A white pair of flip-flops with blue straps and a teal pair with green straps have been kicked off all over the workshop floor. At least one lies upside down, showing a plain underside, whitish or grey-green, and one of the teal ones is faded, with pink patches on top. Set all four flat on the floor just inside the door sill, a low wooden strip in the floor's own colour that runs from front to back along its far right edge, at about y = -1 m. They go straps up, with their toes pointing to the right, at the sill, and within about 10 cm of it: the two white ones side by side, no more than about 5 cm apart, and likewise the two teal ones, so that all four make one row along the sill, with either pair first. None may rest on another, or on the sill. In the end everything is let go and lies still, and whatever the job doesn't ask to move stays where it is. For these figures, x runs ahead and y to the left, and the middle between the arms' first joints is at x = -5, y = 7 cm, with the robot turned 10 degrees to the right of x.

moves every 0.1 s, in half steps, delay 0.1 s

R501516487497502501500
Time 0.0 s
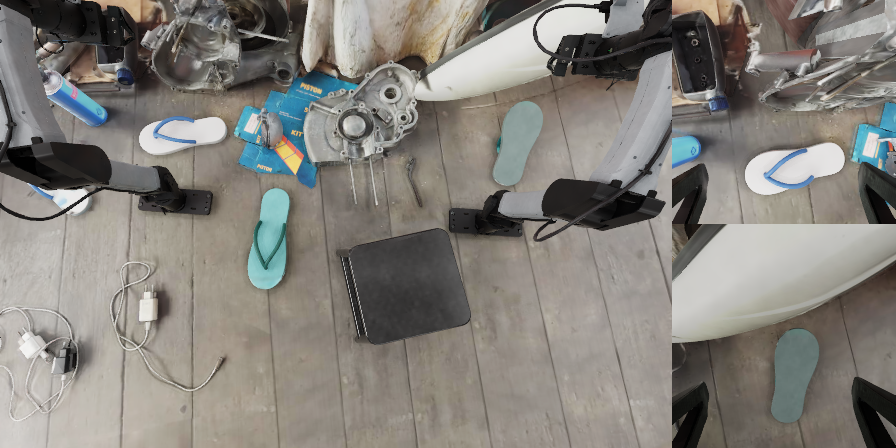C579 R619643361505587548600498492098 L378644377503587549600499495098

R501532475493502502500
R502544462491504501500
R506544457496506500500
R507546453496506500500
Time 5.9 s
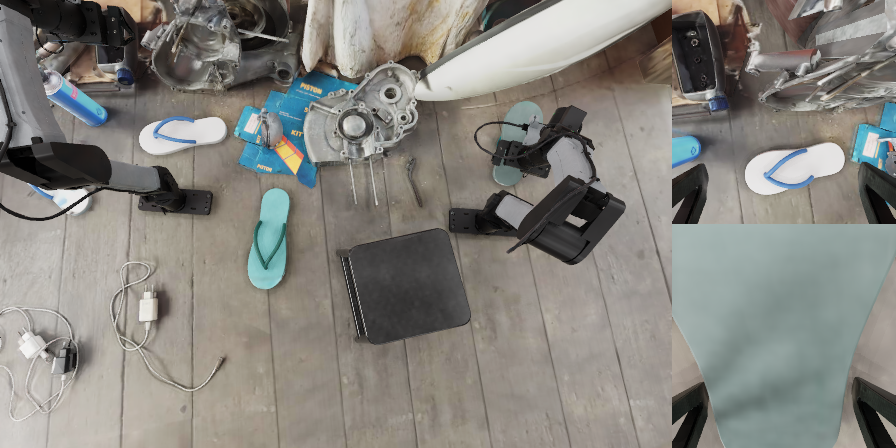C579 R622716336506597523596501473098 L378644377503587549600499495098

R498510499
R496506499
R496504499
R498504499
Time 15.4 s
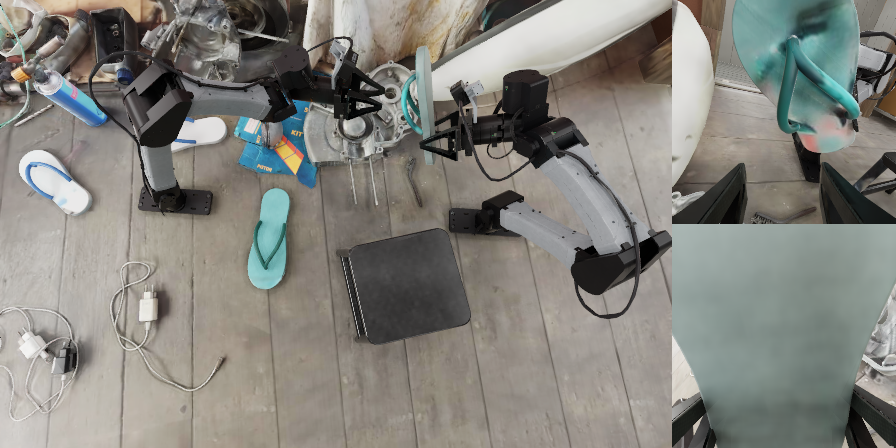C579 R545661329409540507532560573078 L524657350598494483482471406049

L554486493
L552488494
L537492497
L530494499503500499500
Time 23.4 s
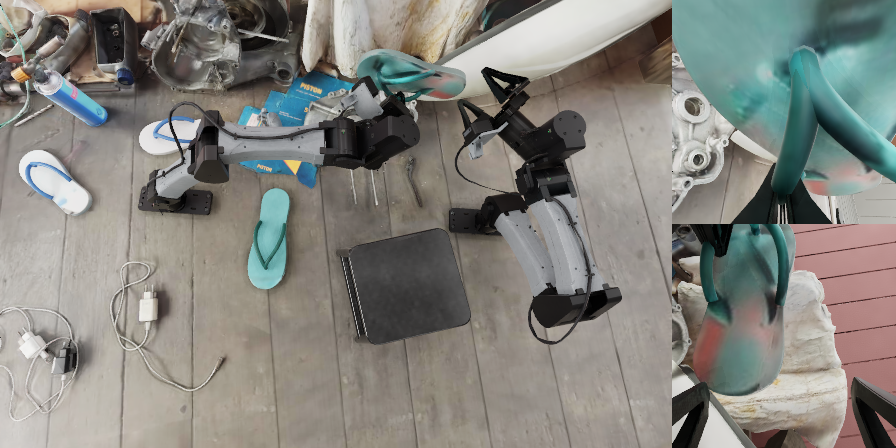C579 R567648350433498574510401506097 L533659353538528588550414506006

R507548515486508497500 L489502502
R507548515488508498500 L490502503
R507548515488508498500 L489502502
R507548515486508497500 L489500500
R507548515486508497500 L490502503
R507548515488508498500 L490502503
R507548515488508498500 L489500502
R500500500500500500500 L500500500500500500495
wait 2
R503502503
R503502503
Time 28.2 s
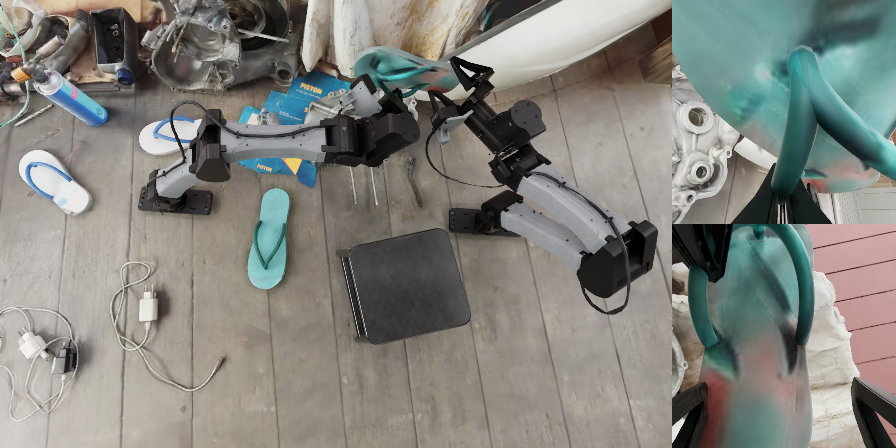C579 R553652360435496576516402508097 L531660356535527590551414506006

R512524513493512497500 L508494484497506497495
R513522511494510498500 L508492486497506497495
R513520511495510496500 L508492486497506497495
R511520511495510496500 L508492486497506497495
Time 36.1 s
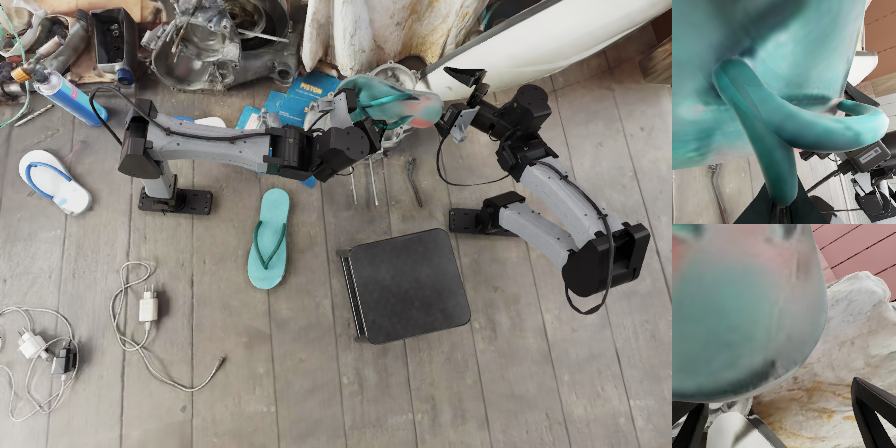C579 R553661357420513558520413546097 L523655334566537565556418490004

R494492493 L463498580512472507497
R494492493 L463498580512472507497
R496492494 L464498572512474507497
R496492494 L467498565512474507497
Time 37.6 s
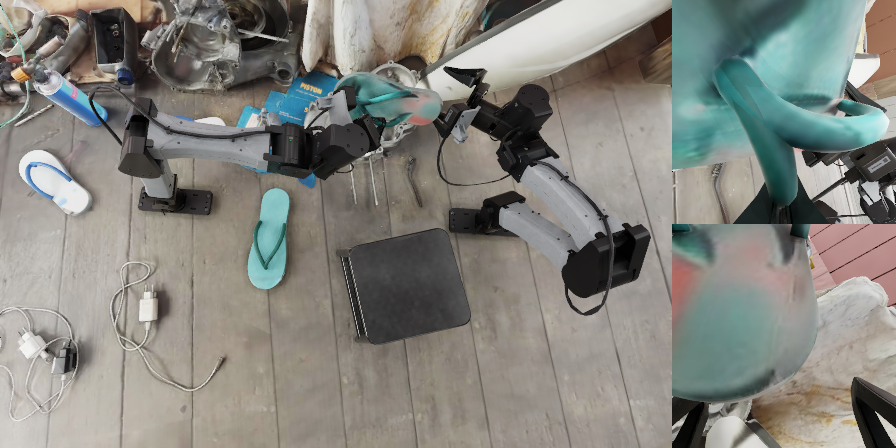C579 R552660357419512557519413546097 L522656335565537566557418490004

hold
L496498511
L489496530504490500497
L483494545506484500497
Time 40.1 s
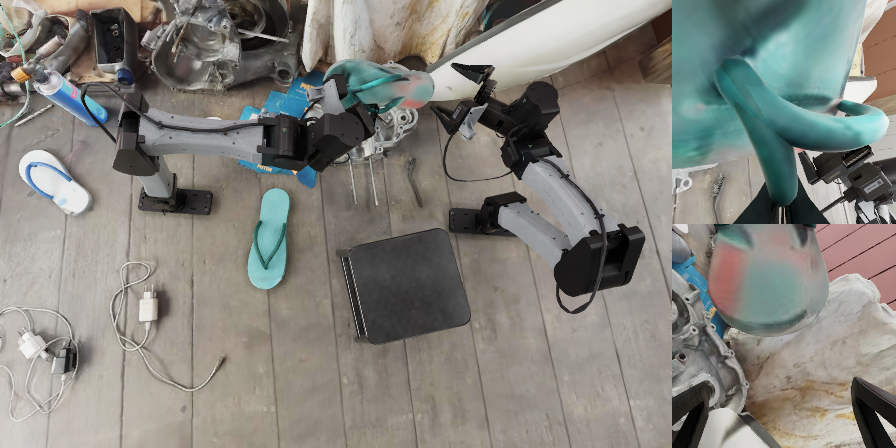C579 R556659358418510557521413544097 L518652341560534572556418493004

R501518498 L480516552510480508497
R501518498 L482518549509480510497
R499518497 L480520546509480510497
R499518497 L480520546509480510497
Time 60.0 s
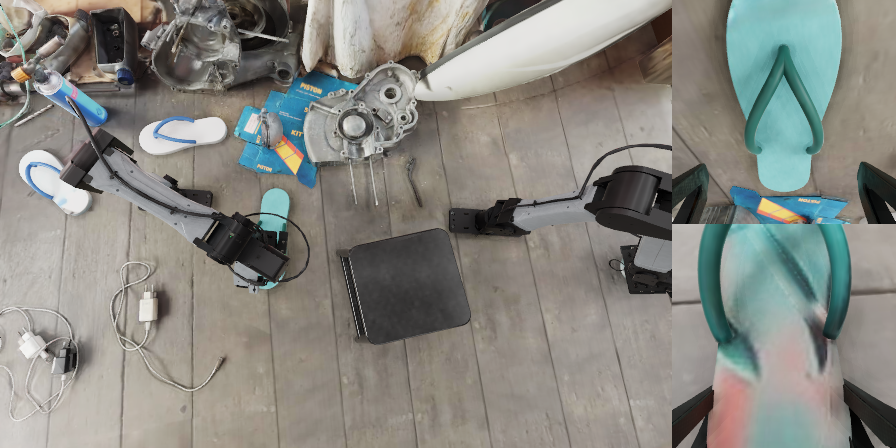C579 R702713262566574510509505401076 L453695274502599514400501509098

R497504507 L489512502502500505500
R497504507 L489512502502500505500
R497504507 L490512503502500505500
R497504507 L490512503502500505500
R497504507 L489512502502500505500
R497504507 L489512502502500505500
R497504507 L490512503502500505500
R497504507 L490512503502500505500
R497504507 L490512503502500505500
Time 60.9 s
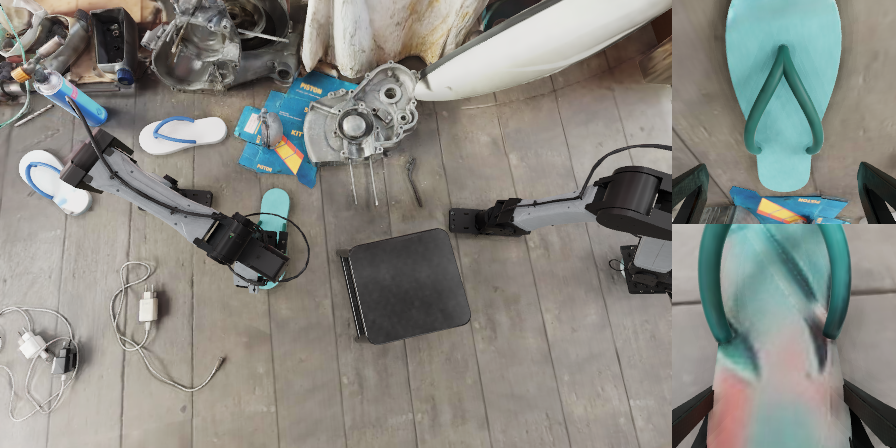C579 R702713262566574510509506401076 L453695274502599514400501509098

R496504505 L490512503502498505500
R496504505 L489512502502498505500
R496504505 L490512503
R496504505 L490510503
R496504505 L490510503
R494514504 L493528506502500505500
R493526502 L498544512505502504500
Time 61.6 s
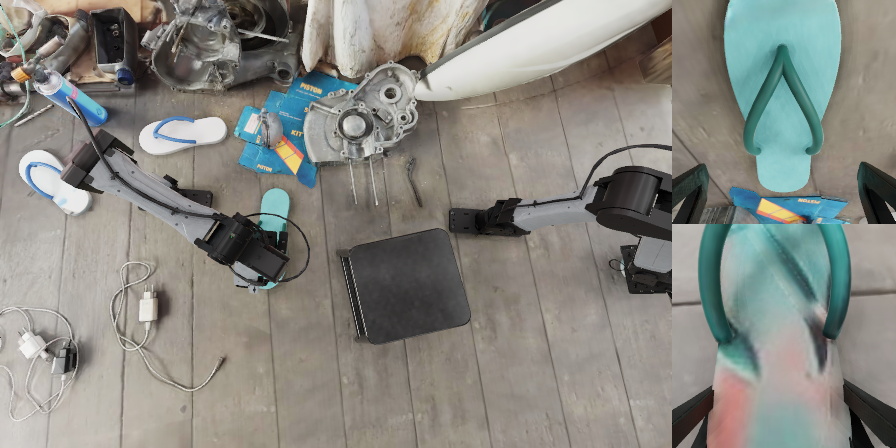C579 R702713262567574510509506401076 L453696274502599514400501509098

R489532502501498503490 L498556516507504505500
R486534503502496505490 L497554518507504505500
R489524502 L497542518505502504500
R490516498 L497534520505500504500
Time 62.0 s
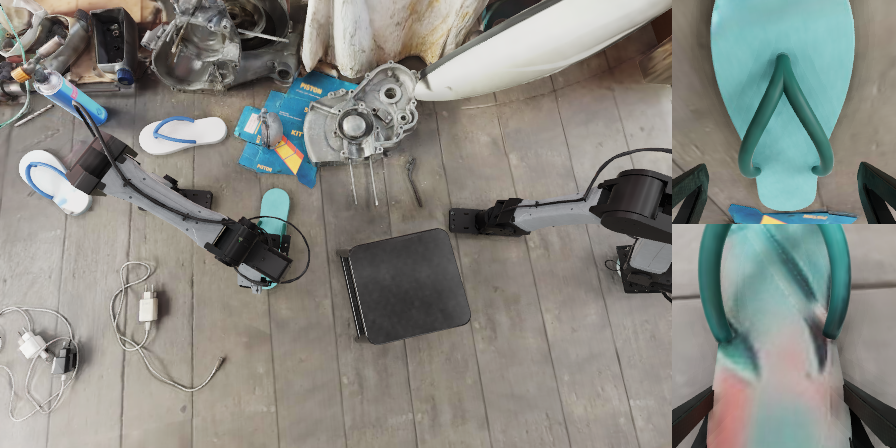C579 R702716263566574512510507401076 L453703274502599515401500512098

R490512498 L497532520505498504500
R489512500 L495530518505498504500
R489512500 L494524517505498504500
R489512500 L495522518
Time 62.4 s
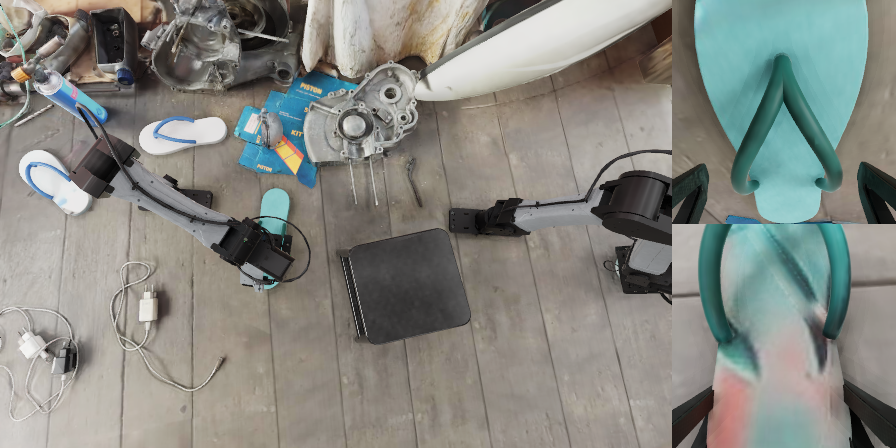C579 R702717263567574512510507401076 L453707274501599515401500513098

R489510500 L496522516
R489510500 L495526518
R489510500 L494524517
R489508500 L495522518506498502500
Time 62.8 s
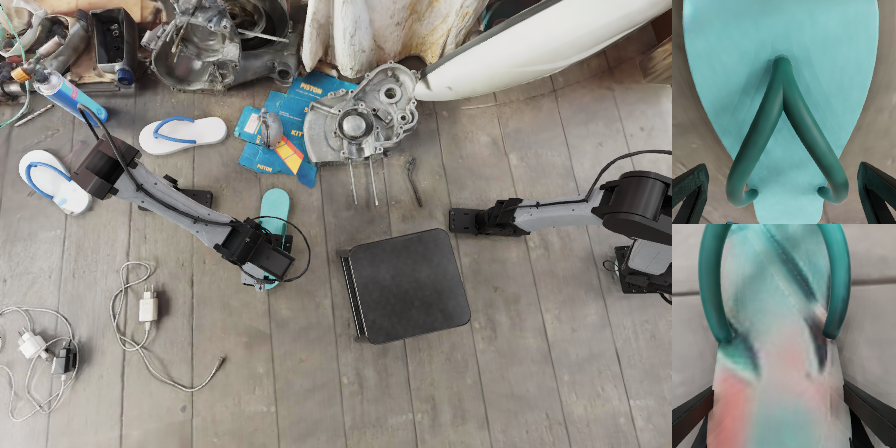C579 R702717263566574512510507401076 L454710275502599515401500513098

R490508498 L496516516
R489508500 L496512516
R490508498 L494508515
R489508500 L494508515
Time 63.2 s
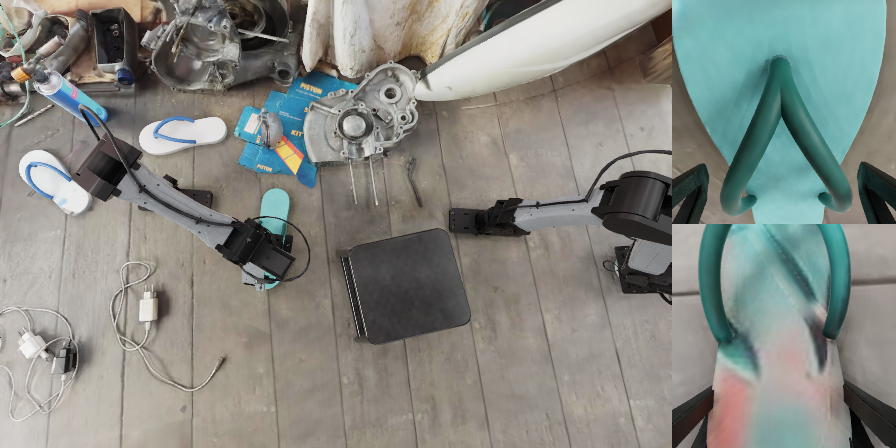C579 R702717263567574512510507401076 L453711275501599515401500513098

R489508500 L498506512
R491508501 L498506510
R491508501 L498504510
R491508501 L499504508
R492508499 L499504508
R492508499 L499504508
R492508499 L499504508
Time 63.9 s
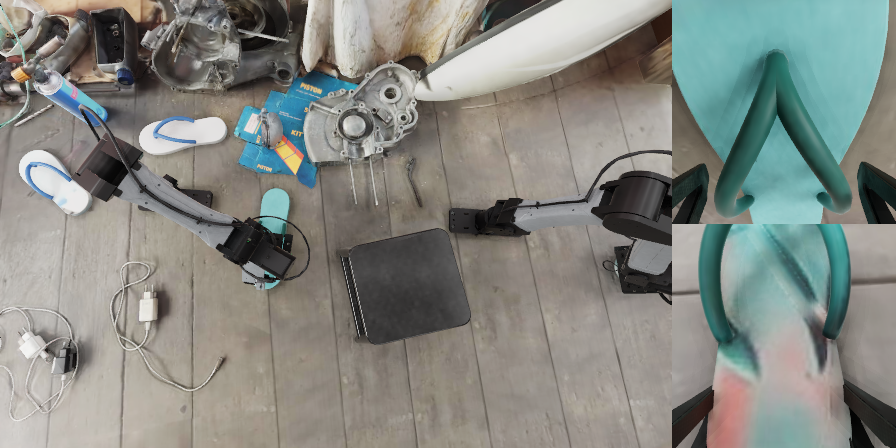C579 R702717263566574512510507401076 L453711276501599516401499513098

R492506499 L499504508
R492506499 L497504507
R492506499 L498502506
R492506499
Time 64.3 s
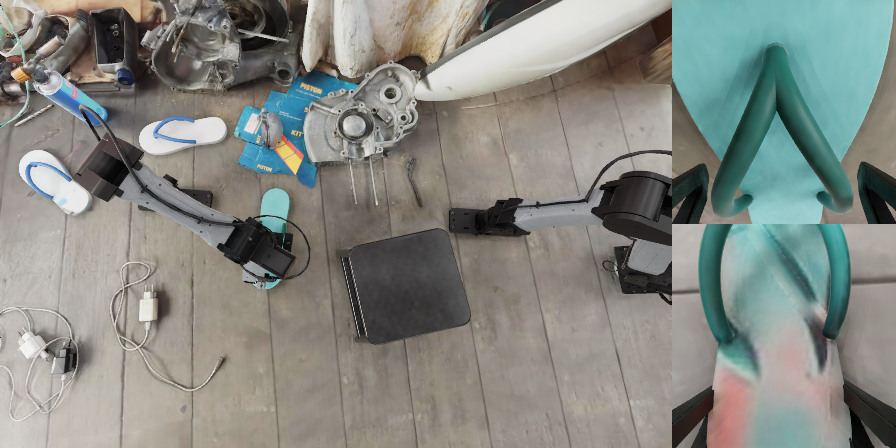C579 R702718263566574512510507401076 L453712277501599517401499512098

R492506499
R496504500
R496504500
R496504500
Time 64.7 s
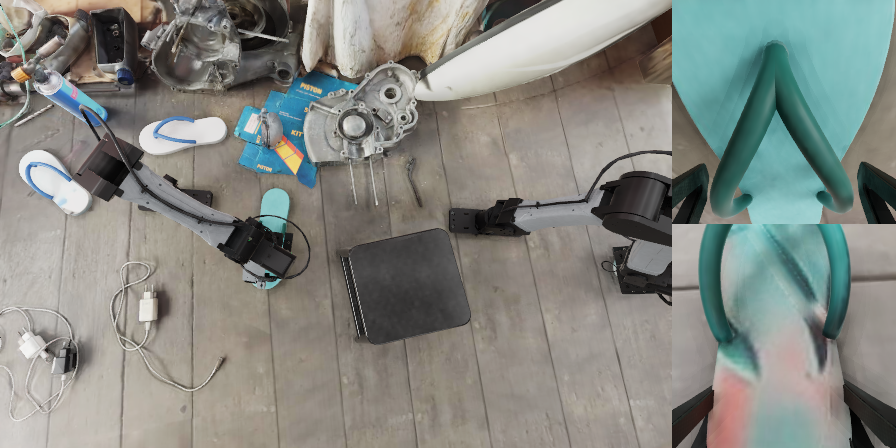C579 R701718263566574512511507401076 L453712277501599517401499512098

R496504500
R496504500
R497504501
R497504501
R497504501
R497504501
R497504501
R497504501
R497504501499502502523 L498500499500498500460
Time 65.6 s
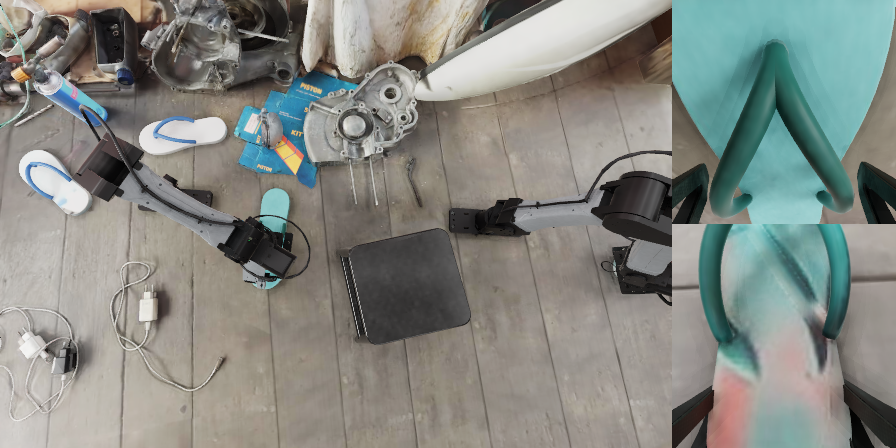C579 R701718263566574512511506401075 L453712277501599517401499512098

R497504501499502502523 L498500499500500500460
R496504500501502503519 L500500500500500500460
R496504500 L500500500500500500460
R496504500 L500500500500500500460
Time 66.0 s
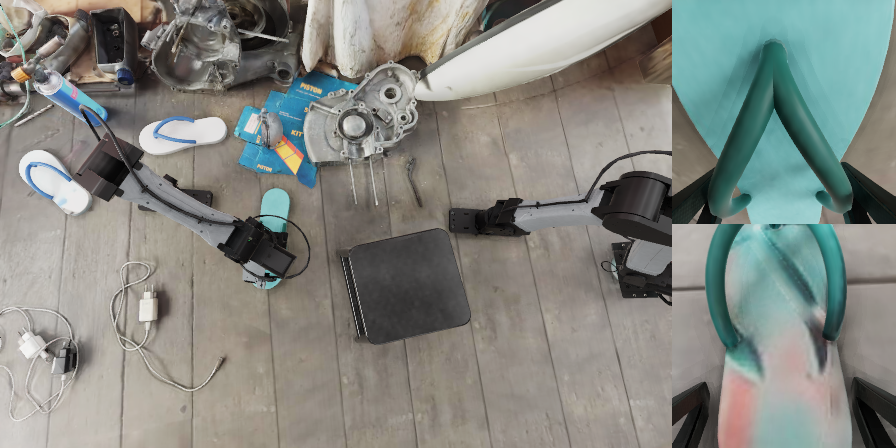C579 R701718263567573513512506401097 L453712277501599517401499512073

R496504500 L500500500500498500460
R488486498 L501480498
R482468497 L501458498
R473442498497500501500 L510430497497494497490
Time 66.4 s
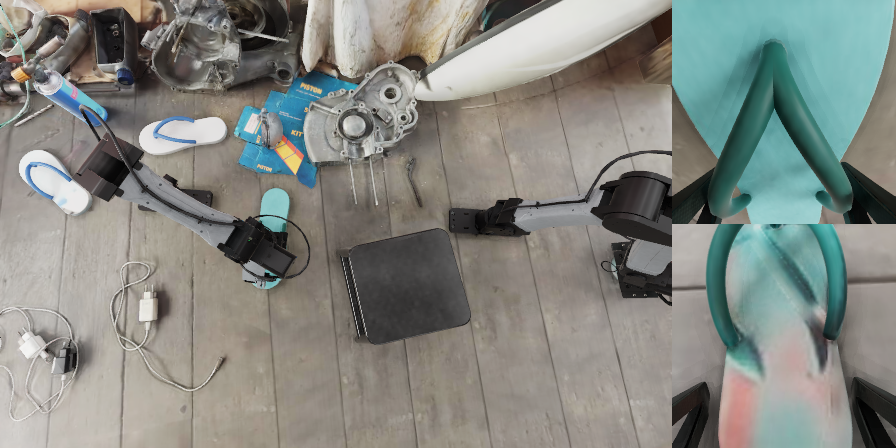C579 R700718263566574513512507401097 L452711277499598518401497512073

R475422497494498498500 L524408492493490489490
R480406507488490491500 L540394491487480478490
R483404517485484490500 L542388497483470472490
R484410530481478488500 L542388503482460470490
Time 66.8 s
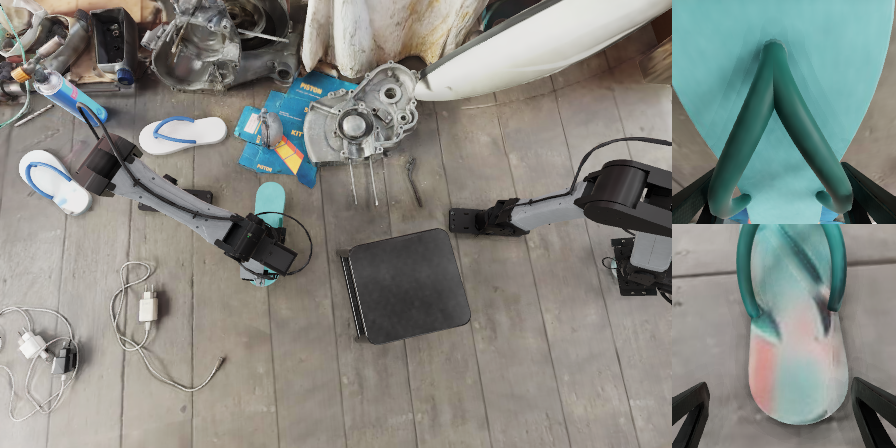C579 R693710265561578515512509401097 L453702279496598519400495507073

R483416539479474488500 L543390506480454467490
R482424549478470490500 L540398507479450466490
R476432557478468492500 L535402509478450468490
R472442558478466492500 L532404512478448468490
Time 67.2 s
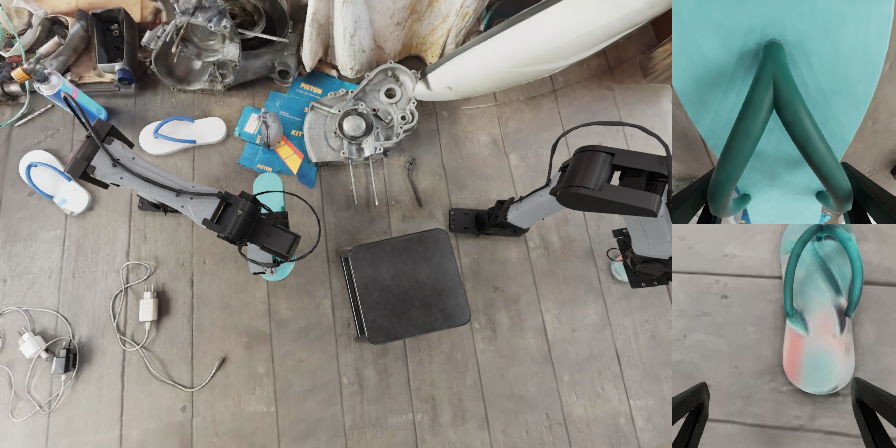C579 R688700271560578517523503403097 L458691282504599515401506485073

R467446558475466493500 L532404512478448468490
R463456559477466493500 L531406514478448468490
R463460559477466493500 L531406514476448467490
R461464558477466493500 L529408515476448467490
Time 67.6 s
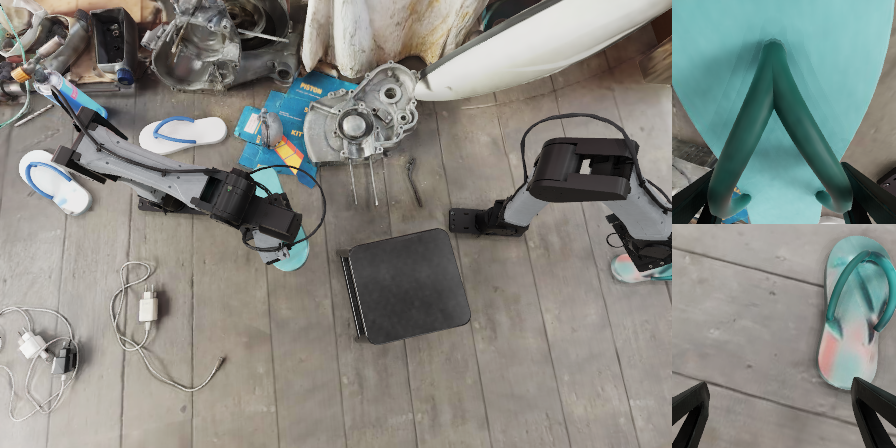C579 R682693282558578522540496409097 L463681287512599511410515460073

R461466558474466495500 L528408517479448466490
R458468559477466493500 L527408519479448466490
R459470557477466493500 L528410521479448466490
R459474557477464493500 L529410524480448467490
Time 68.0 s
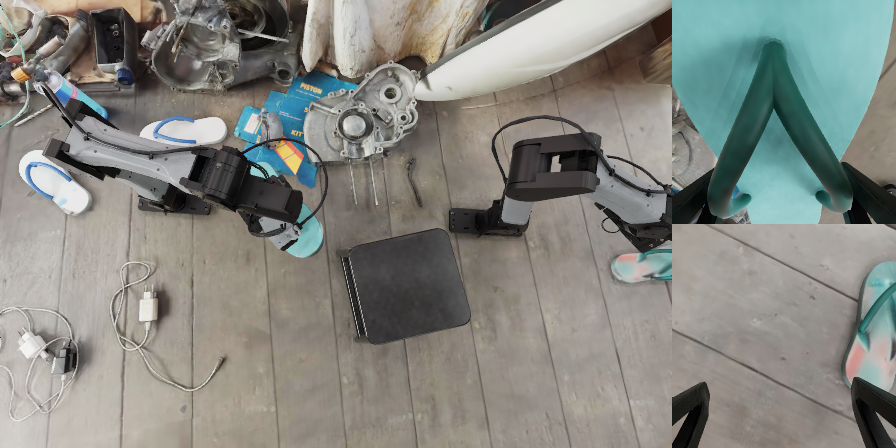C579 R674689293554580526557488418097 L467674291520597509425522438073

R459476557479464492500 L531410527481448465490
R459476557479464492500 L532412527483446466490
R457476558482464491500 L534414530483446466490
R458476559482464491500 L537416531486446465490
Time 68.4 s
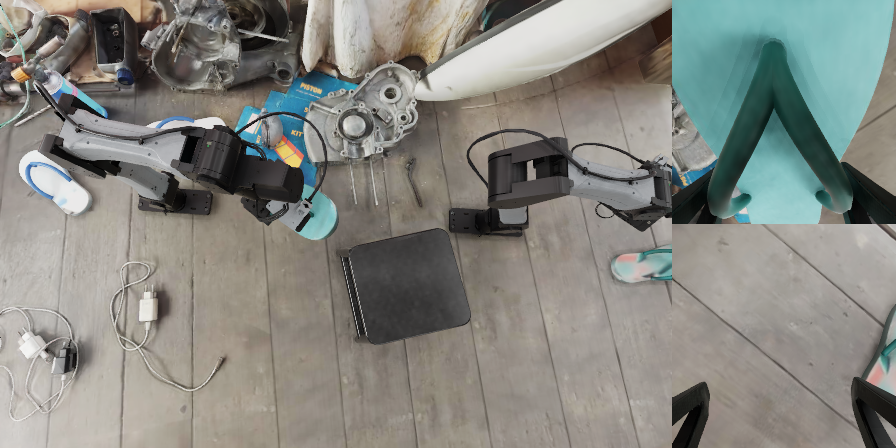C579 R667686304550581531572481433097 L472666296529595509446524419073

R461476558483464489500 L540422535487446465490
R461476558485466490500 L543426538489446468490
R462474556485466488500 L547430539489446468490
R462470556488468487500 L549434540489446468490
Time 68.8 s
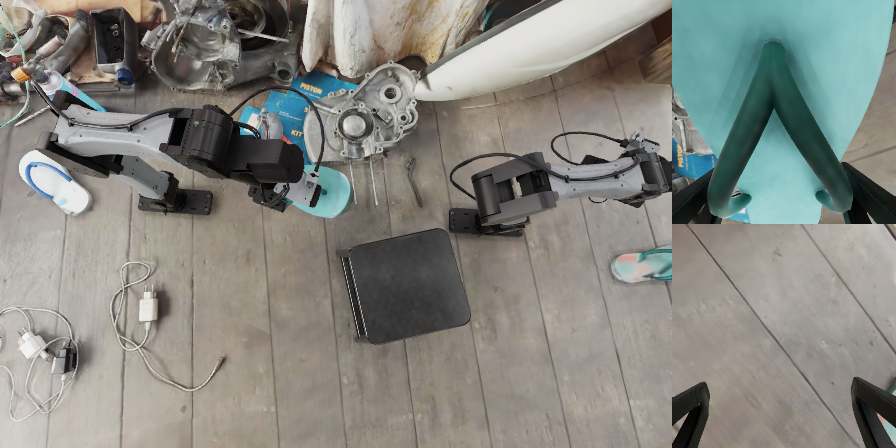C579 R659684315544582536584477452097 L478658301538591513472525407073

R462466554489468483500 L547434539489446468490
R462462554492468482500 L547430539489446466490
R462460554494470481500 L546430541490446464490
R461458552497472480500 L544430542490446464490
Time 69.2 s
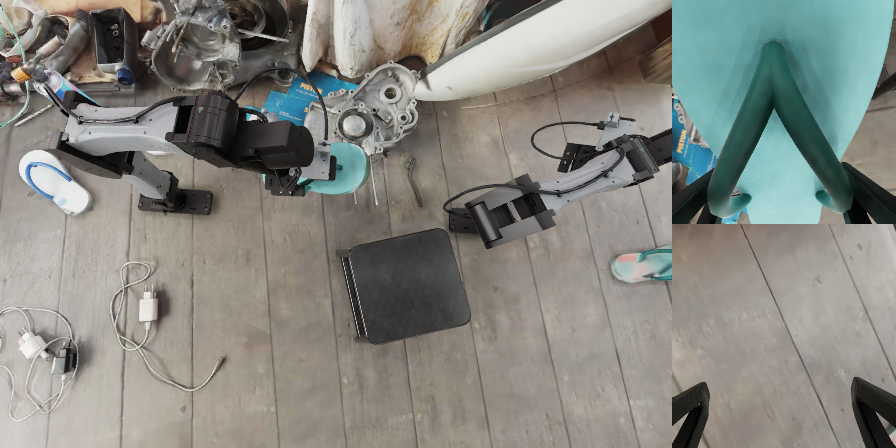C579 R651682326538583542592471473097 L485652307544587519499522402073

R461454552500474478500 L543428544490446464490
R458452548502474477500 L541428543489446462490
R458452548505474476500 L536432546488446463490
R457450546510476474500 L532434546488446463490
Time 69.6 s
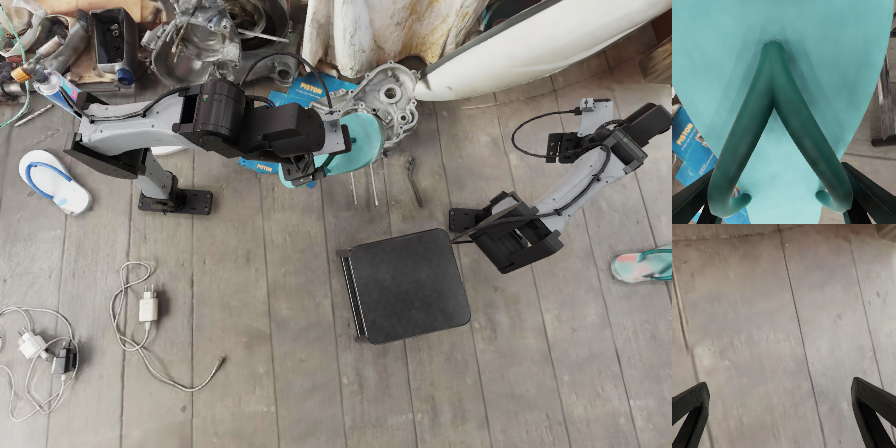C579 R642680336534581548593464494097 L492645313550582527526516405073

R455450545514476473500 L532434546489446462490
R452454542519476473500 L528438545491448462490
R450464537520476475500 L527440547491448462490
R447472531520478475500 L525442548490448460490
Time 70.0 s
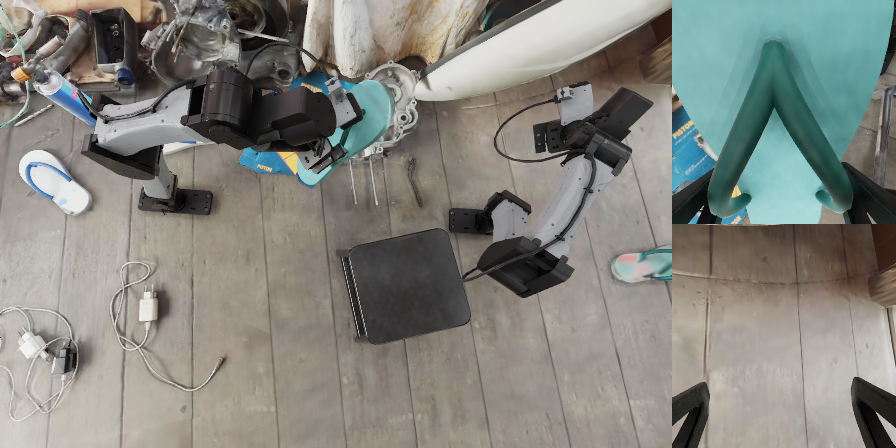C579 R632674345532572562588453509097 L498639319554576536550506413073

R448474530522478476500 L524444550490448458490
R449472528526478478500 L524444550491450456490
R450472524525478479500 L525442548492450454490
R448472523524476481500 L522444549492452454490
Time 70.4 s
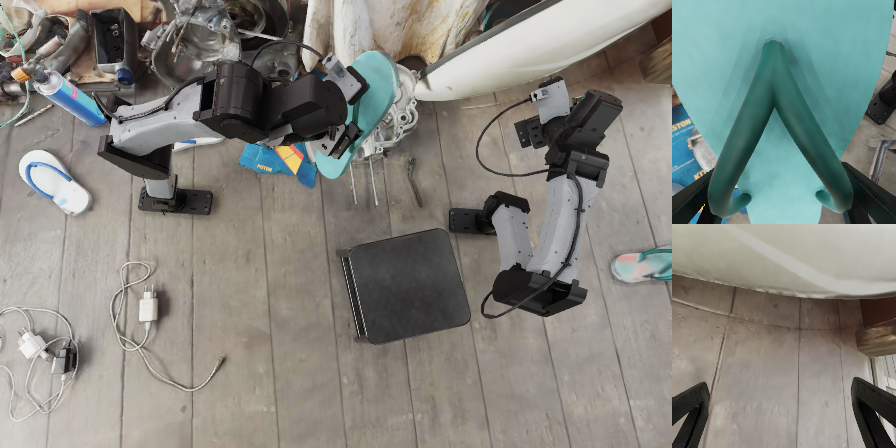C579 R620670351526558577579441518097 L503636326556569546568493427073

R449472521526476482500 L522446549492452454490
R445472520527474480500 L522450549492452454490
R442472517527472480500 L522450549492452452490
R441472514525472479500 L520454548493454450490
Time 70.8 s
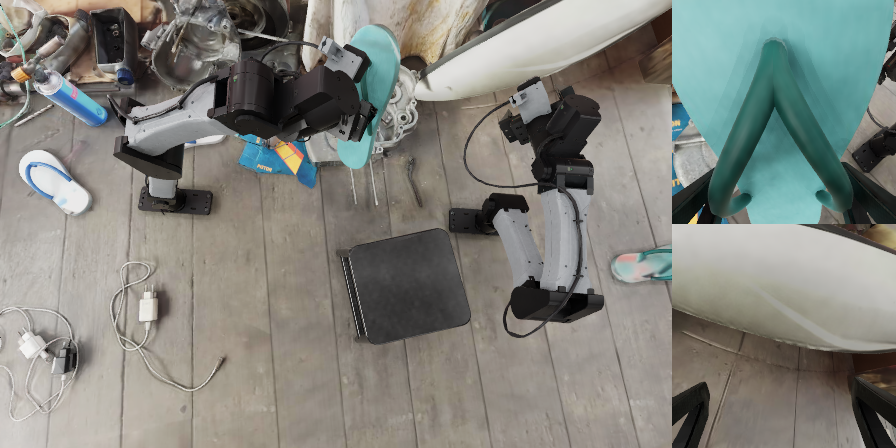C579 R609667356514544589570432522097 L508633333556561555580477444073

R443470510525472479500 L518456549493454450490
R440470507527470478500 L514462548494454453490
R437468504527470478500 L516474549495454456490
R434470499527470480500 L518474548496456454490
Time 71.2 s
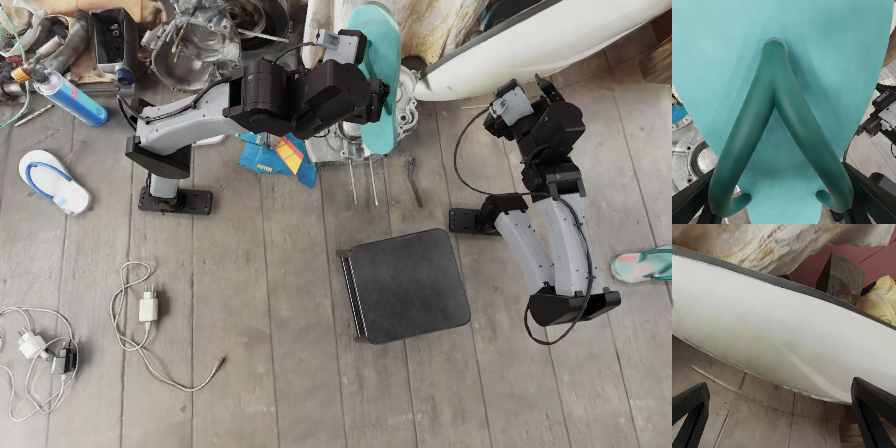C579 R597663359498530595559424525097 L513631339556551565582457463073

R435468497527472480500 L513470545495456451490
R436468493529472481500 L506472545496456449490
R435468490528472483500 L508476546498456450490
R435470486530474483500 L505490544496458454490
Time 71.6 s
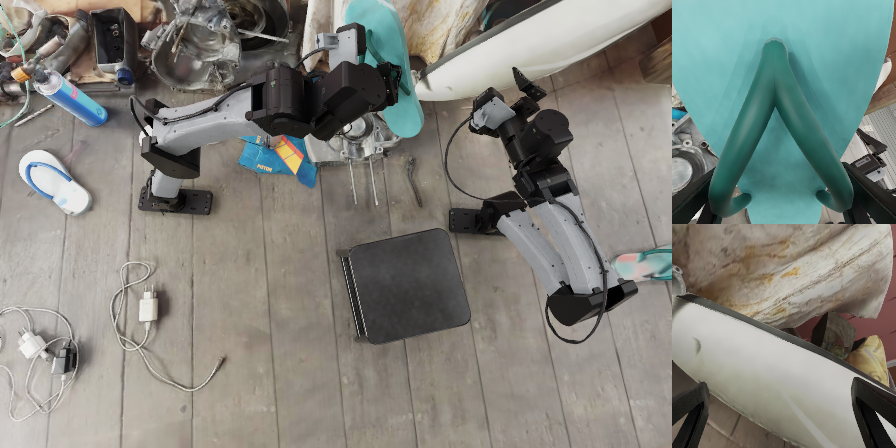C579 R584659359480516597548416524097 L518629346553541574576438480073

R434468483530474483500 L503498544498458454490
R437472480527476485500 L502508541497460456490
R439472479527478485500 L500510540497460456490
R463484486518488487500 L494506528499470470490
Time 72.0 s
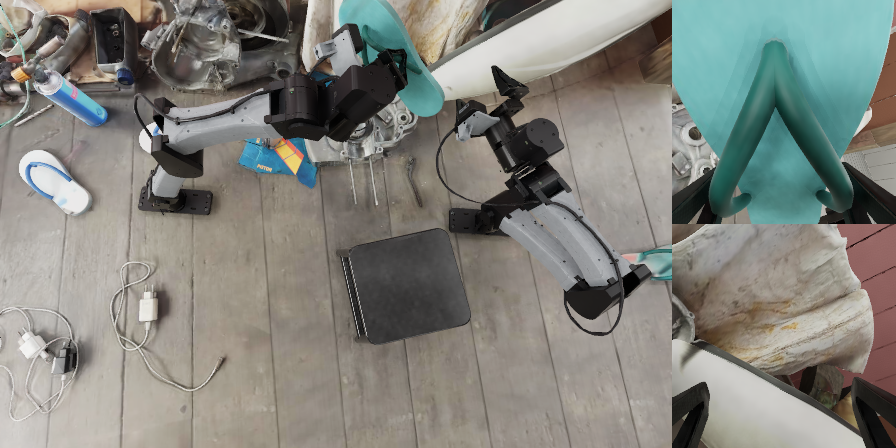C579 R571654356462502592539410518097 L521631352547530583562421494073

R468486488517490489500 L493508525501472470490
R469482491517492494500 L492504522501474468490
R471484491515492495500 L488502519501478475490
R475490493511496493500 L487502518500480477490
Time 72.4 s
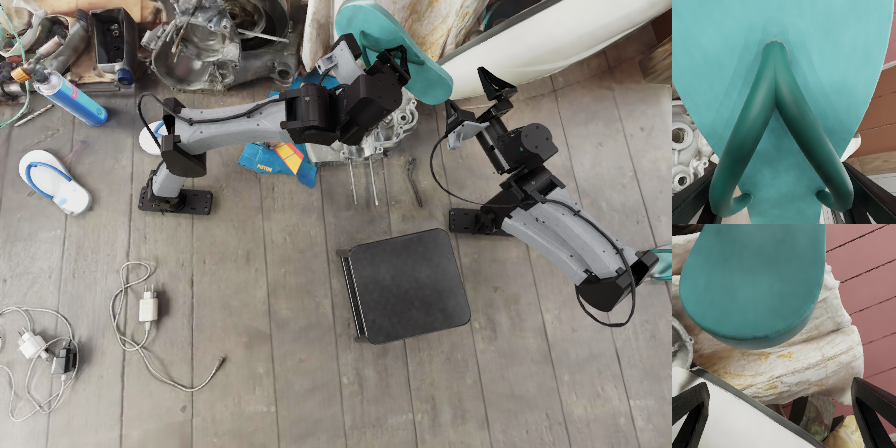C579 R564652354453495588534407513097 L522634355540525588550413501073

R479488494510496495500 L487500517500482477490
R481486495510498497500 L488500515501484479490
R490488498507500498500 L488492510502486484490
R494490500505502498500 L485490507501488485490
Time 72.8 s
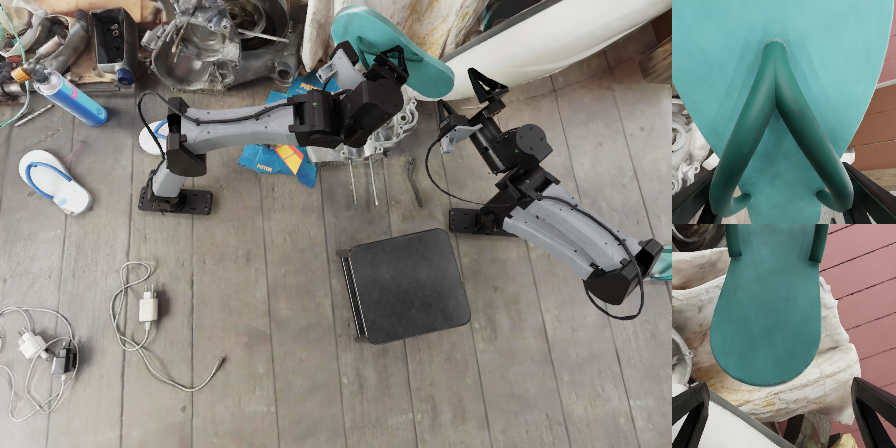C579 R559651353448492585531405510097 L522638358536522591542410505073

R493488502506502500500 L487492506501488485490
R491486501506502500500 L487498506501490485490
R493488502 L487494506501490485490
R495488502 L485494505502492490490
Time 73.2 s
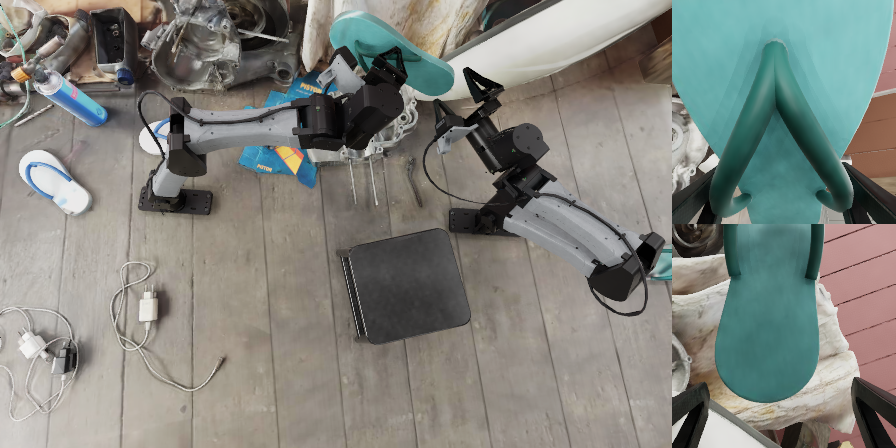C579 R557651353446492584530405510097 L522641358534520592539408506073

R496484505506504502500 L485484505502492488490
R500482504505504504500 L486478503502494490490
R504484501503504503500 L484472503502494490490
R504482500503504503500 L484468503502496490490
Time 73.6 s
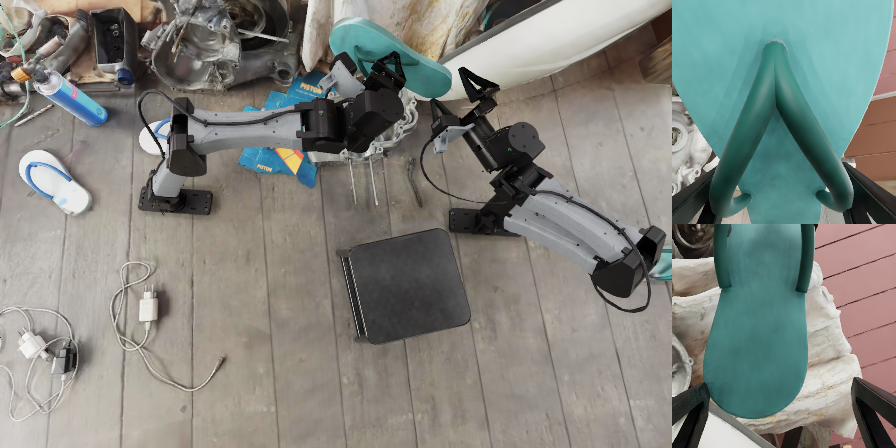C579 R555651353446492584529405509097 L522643359533520592538408507073

R504482500505504504500 L485468501502496490490
R506482500505504504500 L485466501502496490490
R506482500504504501500 L485462501502496488490
R504486500504504501500 L485462501502496488490
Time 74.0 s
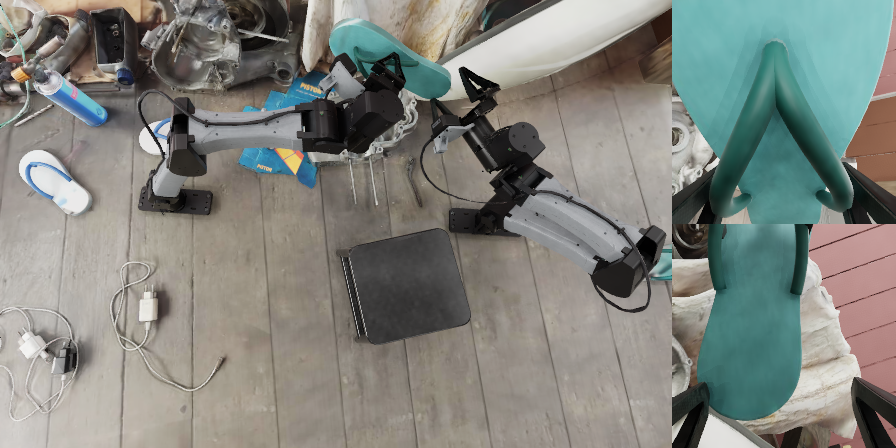C579 R555651353446492584529405509097 L522644359533520592538408507073

R504484500504504501500 L485462501502496490490
R504484500503504503500 L485460501502496490490
R506484500503504503500 L485460501502496490490
R504484500503504503500 L485458501502496490490
R504484500503504503500 L485460501502496490490
R504484500503504503500 L485458501502496490490
R500500500500500500500 L500500500500500500490
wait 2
